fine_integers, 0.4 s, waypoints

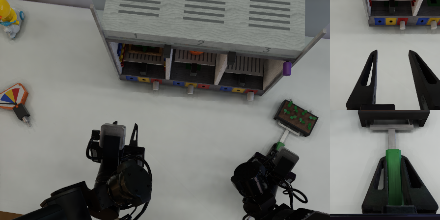R 309 -228 17, 82 -34 -46, -38 -92 0, 18. L 273 151 160, 87 4 -49, 4 -100 0, 41. Camera 147 42 855, 25 4 -97, 16 -99 0
30914,-22793,1665,24692,-4884,15074,1777,27304,15117,16007,-26981,-593,-15698,4074

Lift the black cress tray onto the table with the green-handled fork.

22103,-18276,1708,24879,-4588,15281,0,27302,15117,16001,-26982,-602,-15692,4184
